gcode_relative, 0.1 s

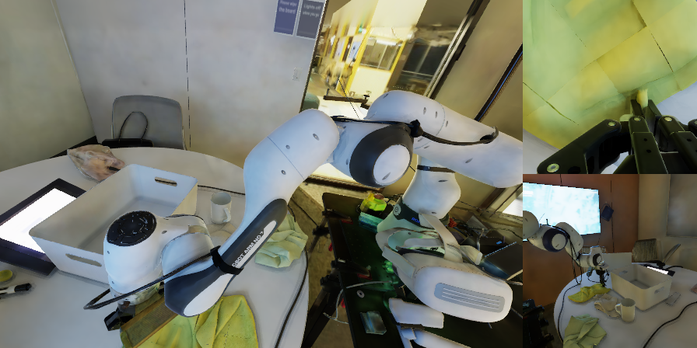R 703 335 21, 14 -1 -99, 54 84 7, 9. Camera 450 553 637, 6 -85 -53, -98 -15 14

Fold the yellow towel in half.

G91 G1 X0.1 Y0.3 Z6.6 A0.3 B-4.1 C0.2 S0.0
